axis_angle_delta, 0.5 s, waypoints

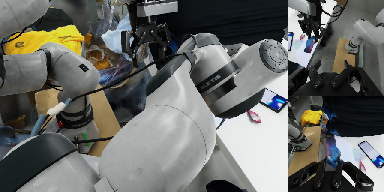R 368 -46 857, 6 60 -80, 100 -9 1, 39. L 218 51 943, -1 -48 -88, -96 -23 14, 89. Camera -49 -618 1465, 26 70 -67, 94 -35 0

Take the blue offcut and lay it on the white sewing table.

right position: 7.6 2.5 -3.8; rotation: 0.01 0.03 -1.00 14.0; gripper: 0.0
left position: 0.5 0.5 0.7; rotation: 0.92 -0.26 -0.29 8.3; gripper: 8.9
